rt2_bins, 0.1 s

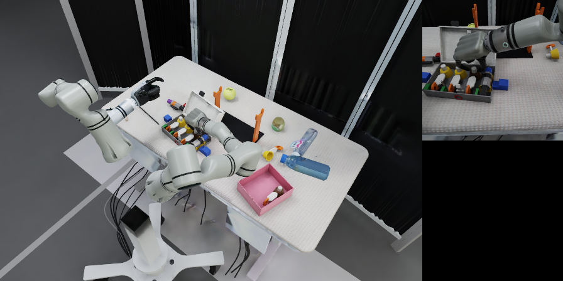R 388 89 41, -12 2 -99, 16 99 0, 26, tips -16 97 109, -32 120 134, -29 87 77, -41 86 60, -60 81 54. L 335 230 279, 38 -63 67, 87 49 -3, 51, tips 20 88 120, 43 130 141, 36 84 80, 49 85 63, 64 81 53. Camera -328 -574 1150, 50 40 -77, 63 -78 0

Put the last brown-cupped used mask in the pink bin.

0 128 128 128 128 128 128 186 128 128 128 128 128 128 128 128 128 128 128 128 128 128 128 128 128 128 128 128 128 110 128 128 128 128 128 128 128 128 128 128 128 128 128 128 128
